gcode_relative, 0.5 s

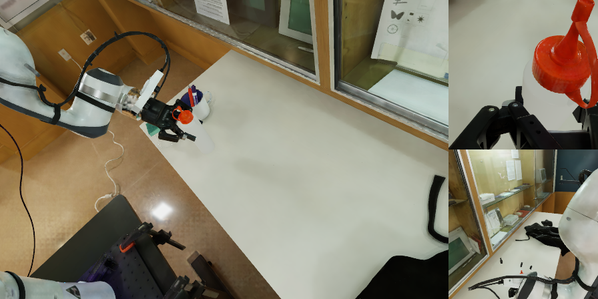R 512 175 158, 38 -72 -58, -88 -47 0, 53. Camera 388 -391 714, 18 61 -78, 70 -63 -33

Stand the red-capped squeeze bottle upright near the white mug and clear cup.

G91 G1 X2.1 Y39.3 Z-40.0 A0.1 B0.2 C0.7 S13.4
